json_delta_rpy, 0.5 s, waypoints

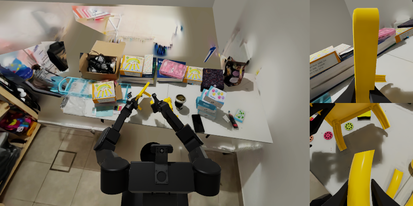R 557 31 156, 51 40 -77, 55 -83 -6, 28. L 641 162 156, 86 -51 8, -46 -82 -35, 11. Camera -109 44 1239, 54 -2 -84, 1 -100 3

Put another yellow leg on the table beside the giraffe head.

{"right": {"position": {"x": 34.8, "y": -39.2, "z": -108.7}, "rotation": {"roll": -9.6, "pitch": 8.6, "yaw": -28.5}, "grip": 0.00}, "left": {"position": {"x": -0.3, "y": 4.4, "z": 6.8}, "rotation": {"roll": -10.8, "pitch": 6.3, "yaw": -2.1}, "grip": 0.00}}
